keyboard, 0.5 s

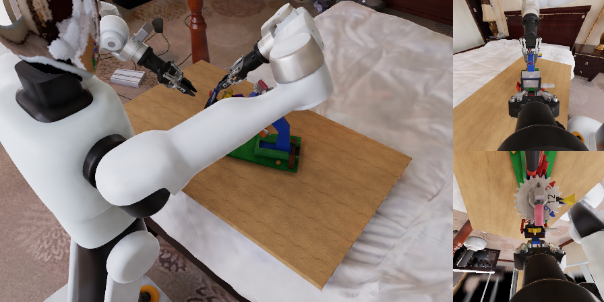R -18 658 963, -67 72 15, -22 0 -97, 26. L -106 693 981, 78 61 -16, -21 0 -98, 22. Camera 1003, 0 70 72, 100 0 0

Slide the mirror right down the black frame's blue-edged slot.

R> a6 f11 w1 x26 L> x1
